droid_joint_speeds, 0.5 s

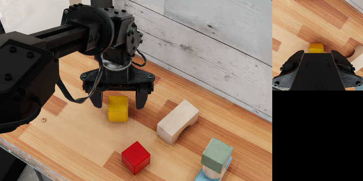R joints 10 18 22 2 50 -22, 312 49 44, 1 0 -100, 49 -87 1, 53. Camera 16 -159 609, 47 28 -83, 52 -86 0

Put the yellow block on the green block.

[0.00, 0.07, 0.01, 0.00, -0.08, 0.00, 0.04]
